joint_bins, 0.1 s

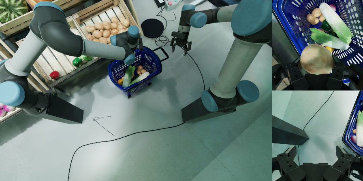R joints -168 -66 111 -105 -83 232, 366 -352 618, -52 1 -86, 57 75 -33, 85. L joints -246 -33 76 -129 -84 19, 445 5 487, 6 10 -99, -99 -9 -7, 56. Camera -221 -29 1475, 33 -1 -94, -1 -100 0

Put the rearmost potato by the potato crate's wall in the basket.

128 128 128 128 128 128 255 125 131 128 129 127 133 51
